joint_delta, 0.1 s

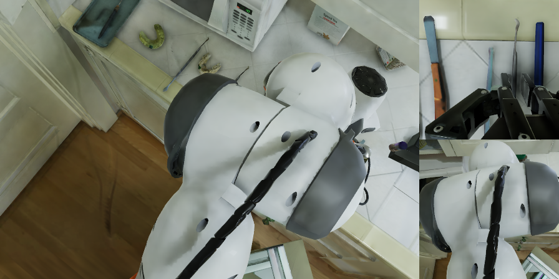R joints -37 37 -13 -127 17 151 -15, 281 -387 20, -13 14 -98, 77 64 -1, 19. Camera 109 -94 1107, 23 -5 -97, -23 -97 0

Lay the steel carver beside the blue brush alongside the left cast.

R486512513509512505491499
